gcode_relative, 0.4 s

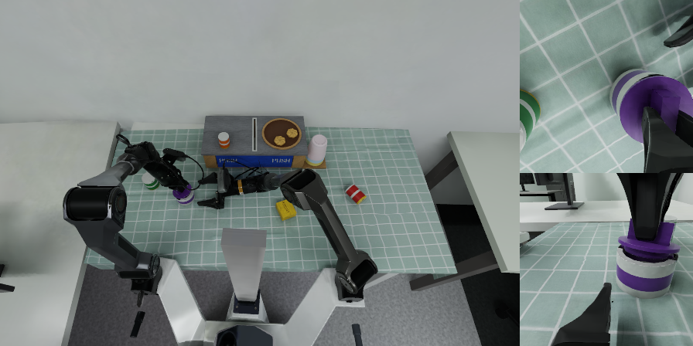R 289 184 31, -11 98 -17, 99 11 -1, 79. L 284 253 71, 3 -25 -97, -40 -89 22, 13. Camera -162 -24 914, 52 0 -85, 3 -100 2

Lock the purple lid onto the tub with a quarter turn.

T1 G91 G1 X0.0 Y0.0 Z0.0 A0.0 B0.0 C0.0 S79.2
T2 G91 G1 X-0.6 Y-2.4 Z-4.1 A6.5 B-2.7 C-0.4 S0.0
